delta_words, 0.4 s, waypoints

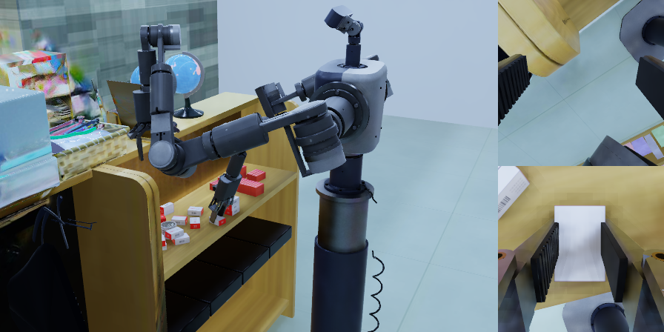R -117 861 1822, -29 92 27, 67 -1 74, 28. L -263 512 1474, 2 100 0, 90 -2 43, 74. Camera 883, 0 34 94, 100 0 0

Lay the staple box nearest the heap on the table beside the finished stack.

R up 14 near 1 tipaway 0 open 19 L right 0 tipaway 0
